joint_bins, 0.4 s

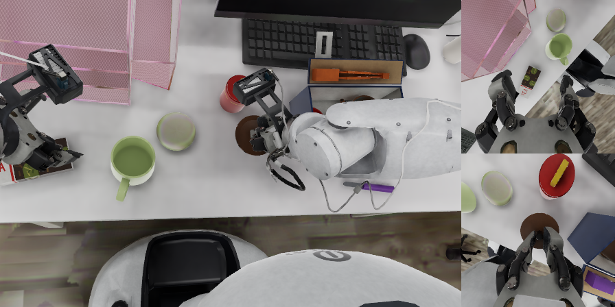R joints 9 -57 -29 -117 19 51 29, 355 -57 104, 31 19 -93, 50 -87 0, 15. L joints 23 7 -14 -126 12 -22 -42, 321 298 207, 28 -41 -87, -78 -62 4, 88. Camera 151 189 851, 20 -24 -95, -4 -97 24

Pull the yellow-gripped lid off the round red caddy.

154 152 124 111 127 117 145 0 121 99 119 122 111 174 94 166
